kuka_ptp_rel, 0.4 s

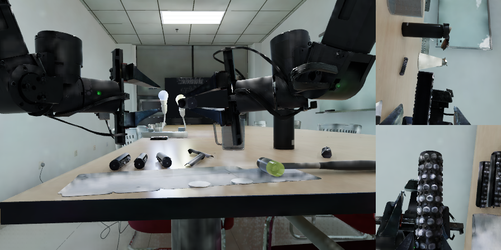R joints 20 114 54 54 -48 78, 413 -14 131, 37 93 -7, 8 -11 -99, 20. L joints -20 113 47 67 29 -91, 438 62 142, 67 -74 1, 0 2 100, 41. Camera -46 -13 97, 100 2 -2, 2 -100 -1

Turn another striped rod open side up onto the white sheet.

R: PTP_REL {A1 2.34, A2 -0.12, A3 -2.26, A4 5.30, A5 4.26, A6 6.52}
R: GRIP(0.0)
L: PTP_REL {A1 -0.28, A2 0.53, A3 0.78, A4 -0.22, A5 -0.25, A6 0.00}
L: GRIP(41.6)
